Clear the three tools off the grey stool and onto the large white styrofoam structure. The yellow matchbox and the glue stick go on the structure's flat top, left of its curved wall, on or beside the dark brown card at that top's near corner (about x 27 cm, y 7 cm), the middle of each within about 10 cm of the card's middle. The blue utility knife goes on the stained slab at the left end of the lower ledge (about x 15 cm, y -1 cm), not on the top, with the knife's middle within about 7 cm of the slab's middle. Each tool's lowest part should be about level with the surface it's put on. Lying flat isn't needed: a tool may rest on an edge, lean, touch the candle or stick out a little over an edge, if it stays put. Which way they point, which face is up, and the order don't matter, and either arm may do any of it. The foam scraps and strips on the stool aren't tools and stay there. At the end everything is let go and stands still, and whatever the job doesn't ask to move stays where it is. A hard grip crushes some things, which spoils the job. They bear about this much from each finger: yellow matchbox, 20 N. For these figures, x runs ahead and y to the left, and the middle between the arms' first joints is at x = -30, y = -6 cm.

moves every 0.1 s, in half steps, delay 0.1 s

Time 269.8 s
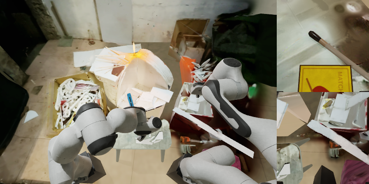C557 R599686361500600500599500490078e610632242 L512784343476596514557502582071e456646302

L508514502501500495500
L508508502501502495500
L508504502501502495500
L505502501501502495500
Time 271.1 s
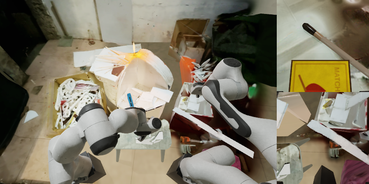C557 R599686361500600500599500490078e610632242 L513787344478597515557500582071e458648303

hold
hold
hold
L499496498500498500483
L499496498500498500483
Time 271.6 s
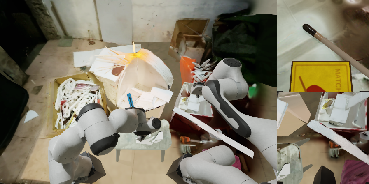C557 R599686361500600500599500490078e610632242 L513787344478596515557500582065e458648303

L499498498500498500494
hold
hold
hold
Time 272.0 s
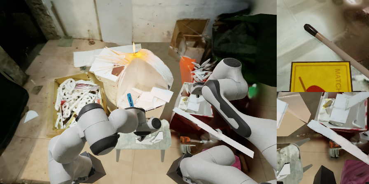C557 R599686361500600500599500490078e610632242 L513787344478596515557500582053e457647303

L501476497
L501454497
L499430491500506500500
L497414483498510501500
L487406477498516504500
L476404474498522504500
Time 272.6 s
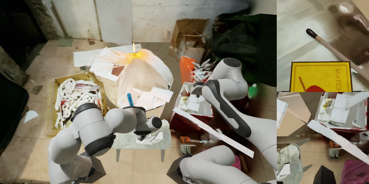C557 R599686361500600500599500490078e610632242 L514779343481597516558498582053e453643301

L475430480499518505500
L477456488499514505500
L483480494497508506500
L487494498497506506500
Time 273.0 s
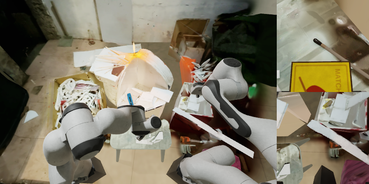C557 R599686361500600500599500490078e610632242 L512768340482597518563497578053e446636297

L491500501497506506500
L494500501497506506500
L497498502498504504500
hold
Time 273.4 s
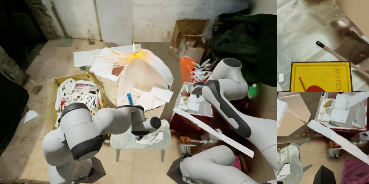C557 R599686361500600500599500490078e610632242 L511769340481597517564499576053e446636297

hold
L503498501
L504498502
L504498502
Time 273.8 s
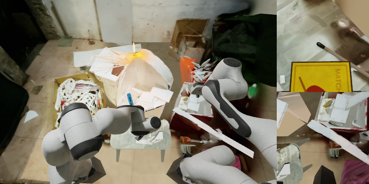C557 R599686361500600500599500490078e610632242 L510768340480596517565500576053e445636297

L504500502
hold
hold
hold
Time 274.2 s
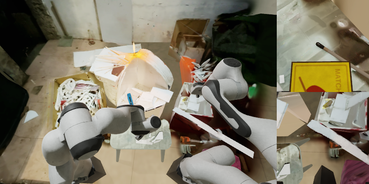C557 R599686361500600500599500490078e610632242 L511768340480597517565500576053e445636297

hold
L493472500500506500500
L485442502500514500500
L460396511500530500500
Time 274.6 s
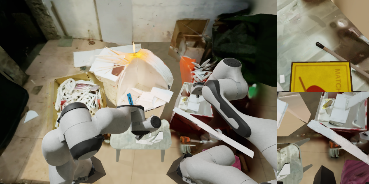C557 R599686361500600500599500490078e610632242 L511766340480596517567501574053e442634297

L435360519500542500500
L403340528501556497500
L381334534501566497500
L364338541502576496500
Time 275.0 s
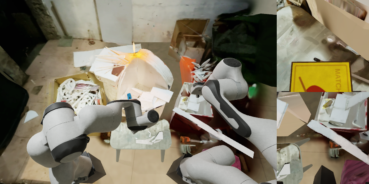C557 R599686361500600500599500490078e610632242 L506749345483597520581502559053e430628293

L359346544502582496500
L359356548502588496500
L362364549501592497500
L368372555501594497500
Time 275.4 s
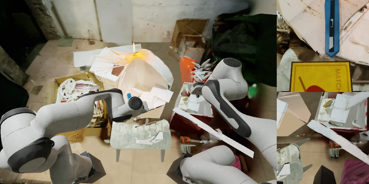C557 R599686361500600500599500490078e610632242 L488725355493597524598501522053e403622285

L374376561502594496500
L382382572502594496500
L389388580503592498500
L402394595502586499500
